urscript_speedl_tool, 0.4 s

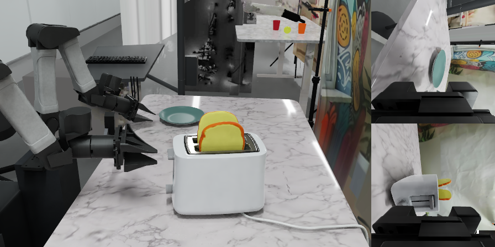R -79 414 760, 99 5 9, 6 -99 -9, 28. L -128 517 1264, 76 45 47, 39 -89 22, 24. Camera 561, 0 40 92, 100 0 0

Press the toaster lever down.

speedl(in_tool([0.013, -0.004, 0.006, -0.03, 0.06, -0.11]), a=5) # right
rq_move(158) # right
speedl(in_tool([0.001, -0.003, 0.031, -0.01, -0.01, 0.01]), a=5) # left
rq_move(169) # left
